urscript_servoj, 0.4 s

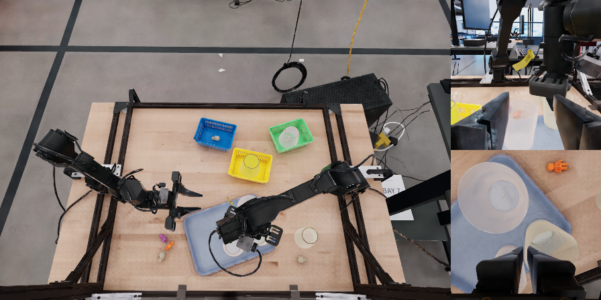R joints 23 126 111 -76 -4 -42, -173 -76 98, -5 -4 -100, -43 -90 5, 3. L joints -26 86 17 73 -23 1, -102 97 195, -5 -100 5, -100 5 0, 31. Camera -302 16 1030, 41 0 -91, 0 -100 1
servoj([0.3947, 2.2022, 1.9363, -1.3278, -0.0732, -0.7303]) # right
rq_move(244) # right
servoj([-0.4496, 1.4990, 0.2898, 1.2686, -0.4052, 0.0133]) # left
rq_move(157) # left

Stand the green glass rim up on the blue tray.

servoj([0.3985, 2.2244, 1.9339, -1.3155, -0.0694, -0.7364]) # right
rq_move(255) # right
servoj([-0.4378, 1.4967, 0.2934, 1.2626, -0.3938, 0.0118]) # left
rq_move(159) # left
